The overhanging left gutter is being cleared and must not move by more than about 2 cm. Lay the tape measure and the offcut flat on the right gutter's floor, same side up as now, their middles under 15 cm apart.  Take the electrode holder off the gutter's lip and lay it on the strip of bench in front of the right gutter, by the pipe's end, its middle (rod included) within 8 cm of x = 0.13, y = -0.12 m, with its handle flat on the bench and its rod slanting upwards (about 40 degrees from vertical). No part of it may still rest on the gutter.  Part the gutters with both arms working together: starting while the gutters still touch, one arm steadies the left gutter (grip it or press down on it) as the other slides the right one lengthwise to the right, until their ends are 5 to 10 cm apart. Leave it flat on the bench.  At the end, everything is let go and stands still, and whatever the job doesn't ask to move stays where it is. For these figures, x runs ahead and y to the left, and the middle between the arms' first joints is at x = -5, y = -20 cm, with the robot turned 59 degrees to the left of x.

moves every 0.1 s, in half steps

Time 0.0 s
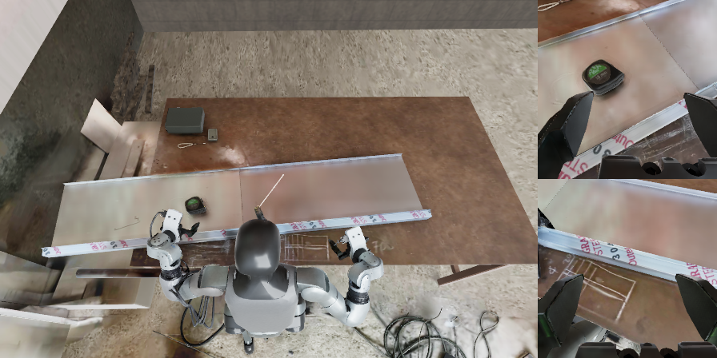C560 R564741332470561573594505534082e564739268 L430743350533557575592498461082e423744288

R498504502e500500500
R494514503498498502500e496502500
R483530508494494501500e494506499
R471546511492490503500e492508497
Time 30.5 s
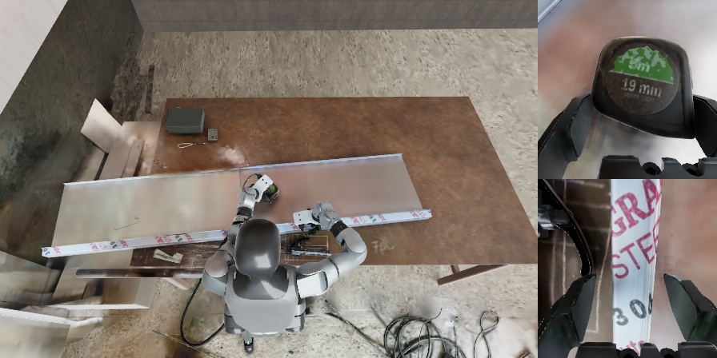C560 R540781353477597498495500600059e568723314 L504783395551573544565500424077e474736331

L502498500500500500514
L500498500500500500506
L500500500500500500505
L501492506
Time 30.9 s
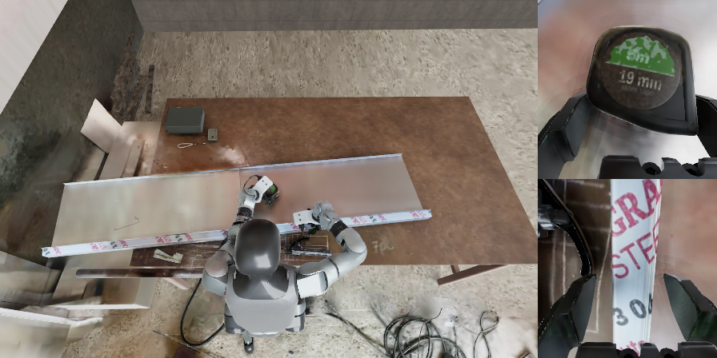C560 R540781353477597498495500600059e568723314 L504785394551575543566499424081e474736331

L503488508
L503486508
L501456508
L501426508
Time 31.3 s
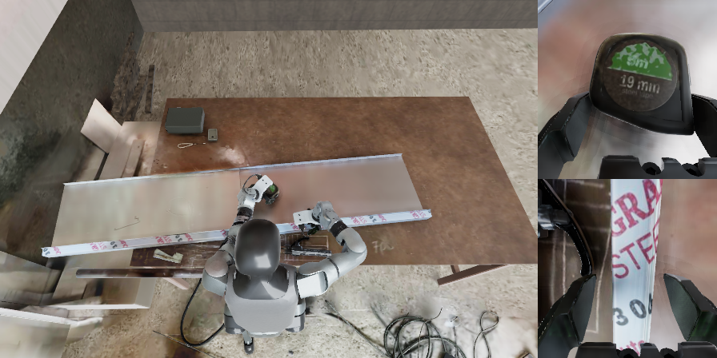C560 R540781353477597498495500600059e568723314 L505781394552574543565499424081e475736331

L481406508502490500500
L464404502496482500500
L439426503494468501500
L428456500492458501500
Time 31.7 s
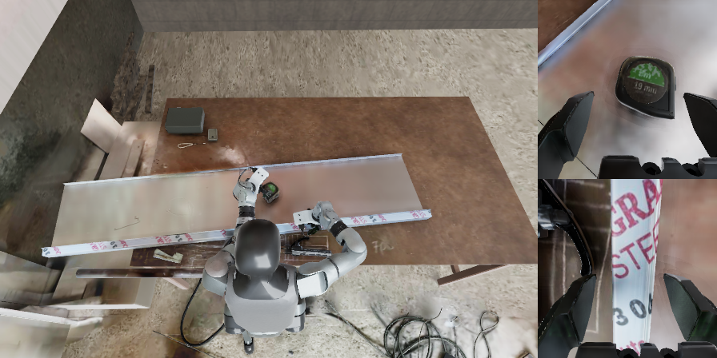C560 R540781353477597498495500600059e568723314 L500769395549574546571497430081e479735329

L424478495490454499500
L420486495488452499500
L418490495488452499490
L418490493488452499490
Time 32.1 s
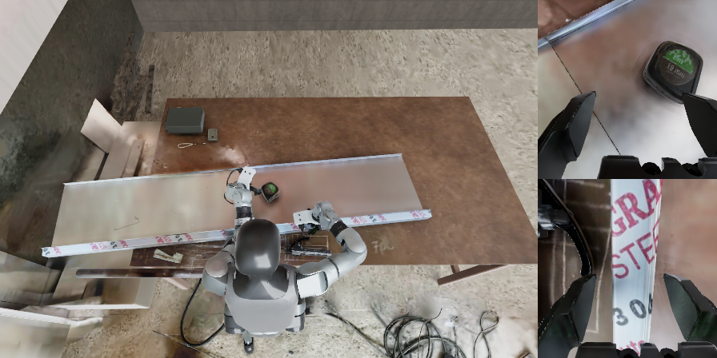C560 R540781353477597498495500600059e568723314 L486766395535578553589491455075e479735329

L418484495490454497491
L418484493490454497500
L419486491490454499495
L421486487490452499500
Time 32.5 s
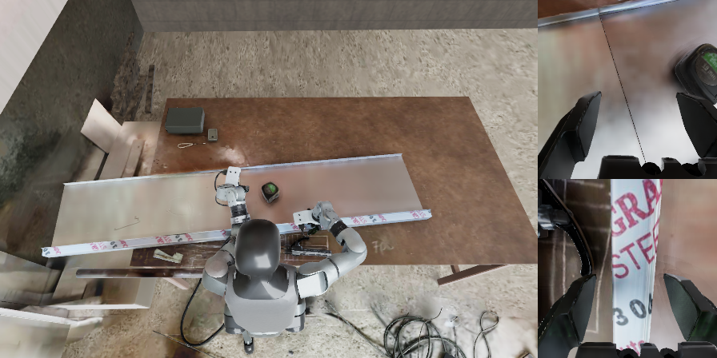C560 R540781353477597498495500600059e568723314 L472764394522580555597486481067e477734331

L417486482492452499500
L416486478494452499500
L414488474496452502500
L415488470498452502500
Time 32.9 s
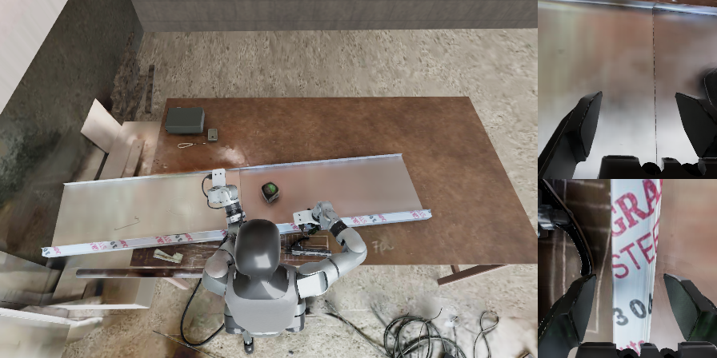C560 R540781353477597498495500600059e568723314 L458762391508582556598485509066e474734332

L442490477498468502500
L443494471500468504494
L436496464500464504494e506502497
L441496469502468504500e508498497
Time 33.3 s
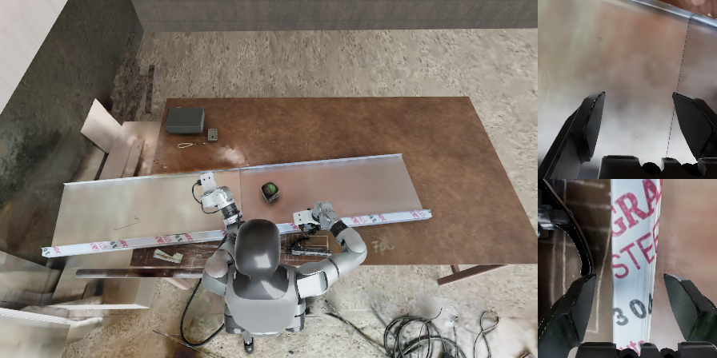C560 R540781353477597498495500600059e568723314 L448761386496582557595485528061e474735332

L442496461503470506500
L437494454505468509500
L443494457505472509500
L443494453507470507500
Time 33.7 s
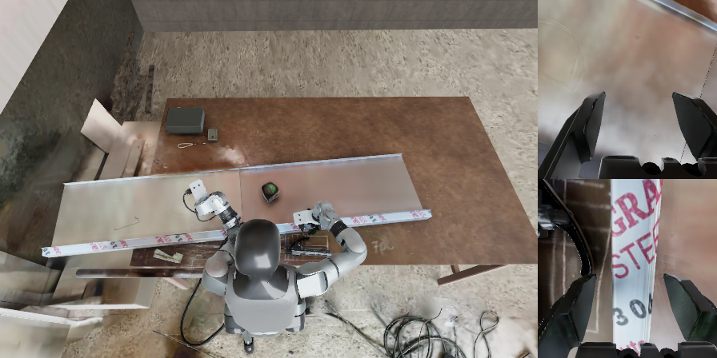C560 R540781353477597498495500600059e568723314 L438761380484580557589486544061e475736331

L444494447507470509500e517502492
L446494447507470509500e521498494
L442496441503470508500
L435496434503468510500
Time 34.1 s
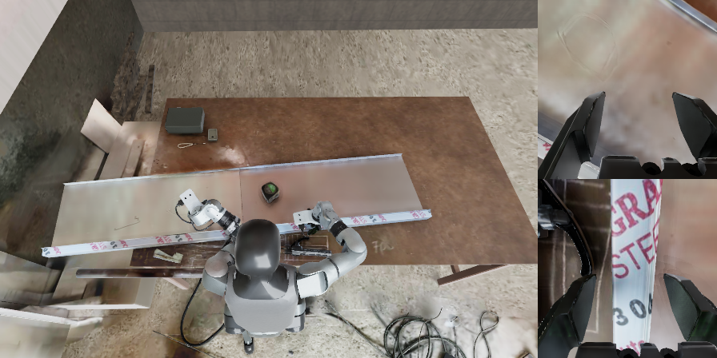C560 R540781353477597498495500600059e568723314 L429761371472577557580486558061e477736330

L443496435503470510500
L445494433501470510500
L446494429499470510500e519456512
L446496425497470508500e514448518
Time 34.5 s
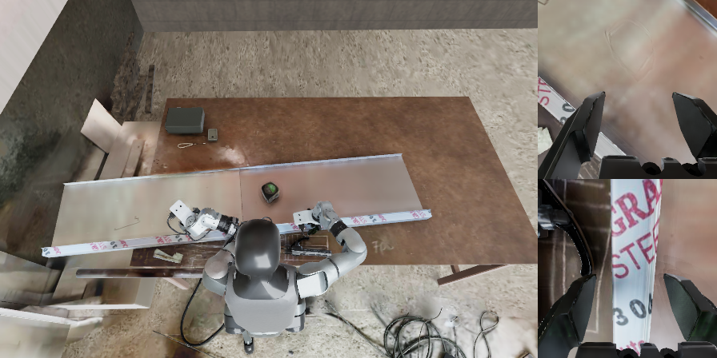C560 R540781353477597498495500600059e568723314 L421760362460574554570487570061e480733330

L449504418493472507493
L448510411489472507493
L451504416491472509500
L464500444493480507500
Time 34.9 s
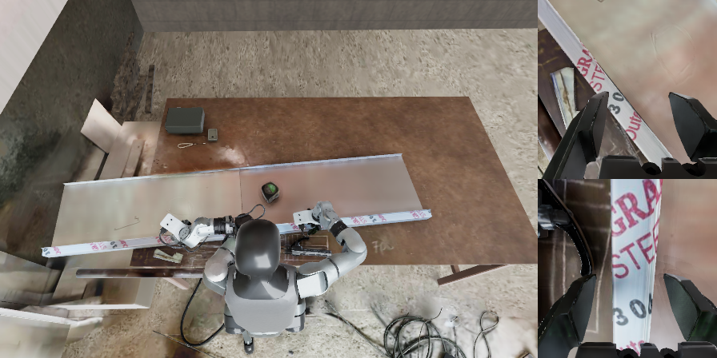C560 R540781353477597498495500600059e568723314 L411760347447573543555491583054e479725334

L468498444493482505500
L465498438493480507500e474482515
L458496425493474507500
L470498446493482505500
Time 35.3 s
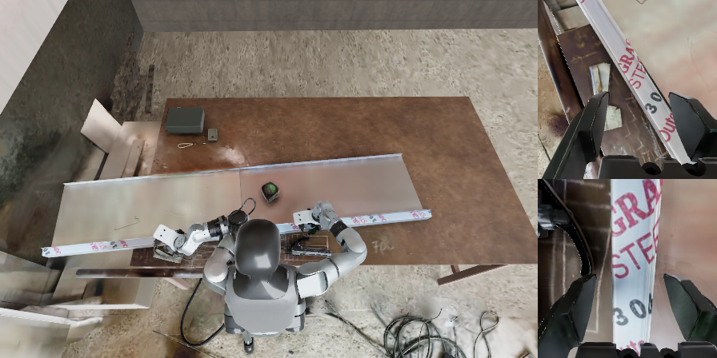C560 R540781353477597498495500600059e568723314 L406760337441573534545495589054e475723336

L468504448495482505493
L465514442493480507493
L457516433495476509500
L469510458497484508500
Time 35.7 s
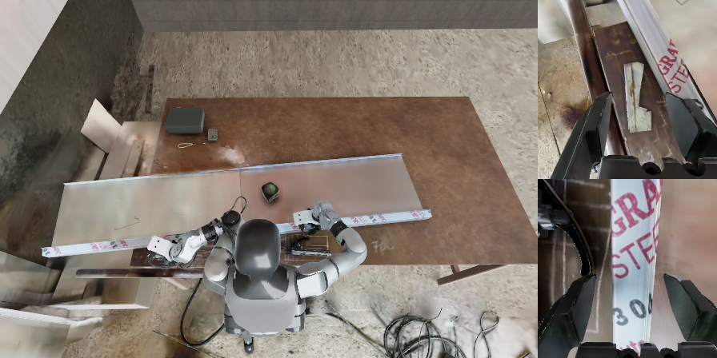C560 R540781353477597498495500600059e568723314 L400763326435573523533500594047e470726337

L480520484499492506500
L488530503
L491536507
L491530507
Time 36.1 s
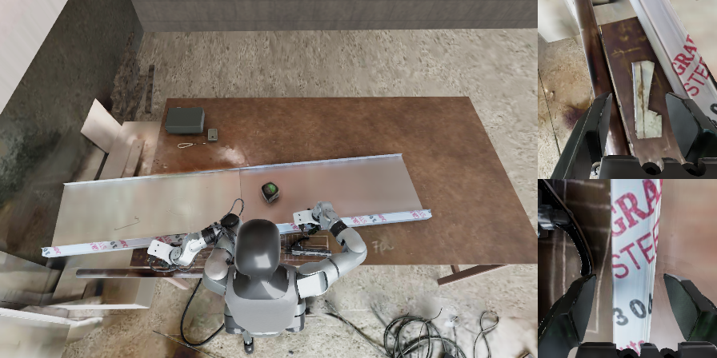C560 R540781353477597498495500600059e568723314 L398768324434572520530501595047e469730335

L493524507
L491520505
L493516505502498502500
L492512503
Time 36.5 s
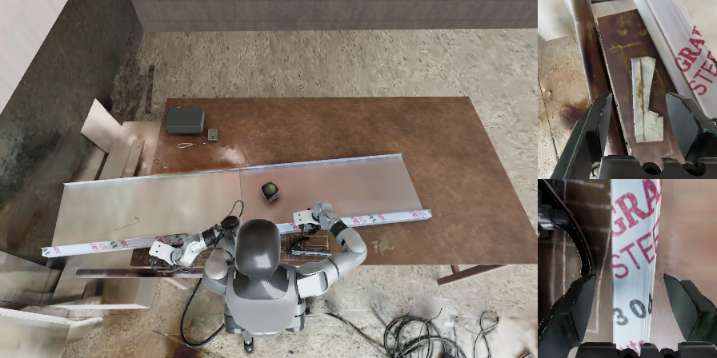C560 R540781353477597498495500600059e568723314 L398772324433572520529500596047e469733334

L494510503
L494512503
L494512503
L494506503
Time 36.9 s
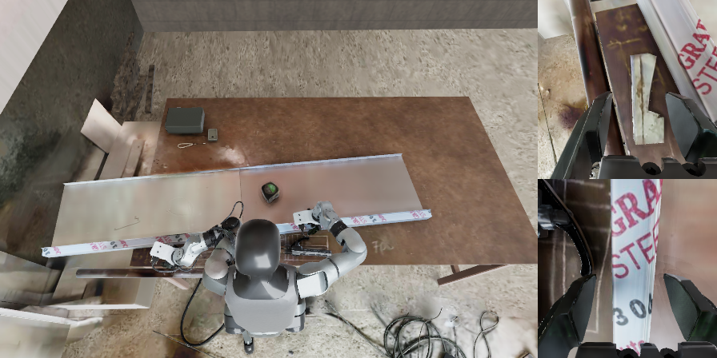C560 R540781353477597498495500600059e568723314 L398775325434572520528500596047e469734334

L494500501
L494498501
L494498501
L492498501
